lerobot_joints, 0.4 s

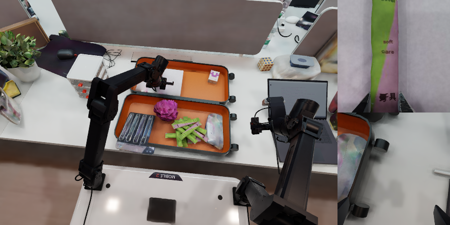R joints -24 59 59 -59 -19 -29, 252 -353 187, 56 10 -83, 17 -99 0, 88. L joints -26 126 104 -39 -12 -19, 502 104 57, 47 -2 -88, -5 -100 0, 23. Camera -139 -3 842, 52 4 -85, 10 -99 2
{"right_j1.pos": -24.0, "right_j2.pos": 58.7, "right_j3.pos": 59.0, "right_j4.pos": -59.0, "right_j5.pos": -19.4, "right_j6.pos": -28.6, "right_grip.pos": 100, "left_j1.pos": -26.1, "left_j2.pos": 125.6, "left_j3.pos": 103.9, "left_j4.pos": -39.2, "left_j5.pos": -12.2, "left_j6.pos": -18.9, "left_grip.pos": 27}

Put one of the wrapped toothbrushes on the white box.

{"right_j1.pos": -24.0, "right_j2.pos": 58.7, "right_j3.pos": 59.0, "right_j4.pos": -59.0, "right_j5.pos": -19.4, "right_j6.pos": -28.6, "right_grip.pos": 100, "left_j1.pos": -26.1, "left_j2.pos": 126.2, "left_j3.pos": 102.5, "left_j4.pos": -36.9, "left_j5.pos": -12.2, "left_j6.pos": -18.9, "left_grip.pos": 44}
